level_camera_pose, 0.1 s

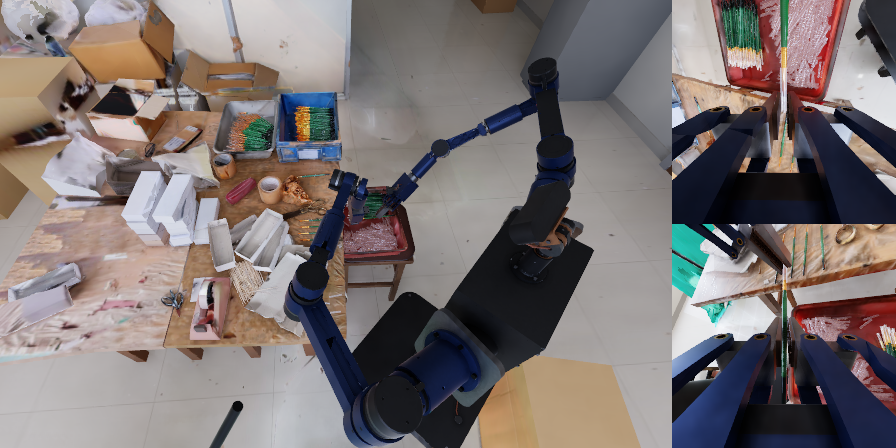R 164 999 798, -63 69 -36, -13 37 92, 5. L 56 1000 773, -5 93 37, 13 38 -92, 6. Camera 1077, -1 80 60, 100 1 0
R541750450437569464487537592005 L514750443495593537513538408006

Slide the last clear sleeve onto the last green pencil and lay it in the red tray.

R541750450437569464487537592002 L515750444495593537513537408004
